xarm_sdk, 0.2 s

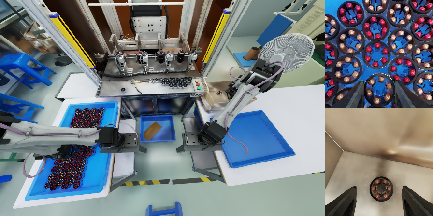R 378 -631 -72, 26 -60 -76, -92 -40 1, 52. L -4 566 -94, 25 49 -83, 90 -44 1, 34. Camera -87 0 565, 47 -1 -88, -2 -100 1
right.set_servo_cartesian([378.1, -630.6, -72.5, 179.6, -40.8, -66.2])
right.set_gripper_position(491)
left.set_servo_cartesian([-4.1, 565.7, -94.4, 179.4, -33.5, 64.3])
left.set_gripper_position(319)

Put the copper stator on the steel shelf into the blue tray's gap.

right.set_servo_cartesian([378.2, -630.7, -72.4, 179.6, -40.8, -66.2])
right.set_gripper_position(488)
left.set_servo_cartesian([-4.0, 565.5, -94.7, 179.4, -33.4, 64.3])
left.set_gripper_position(286)
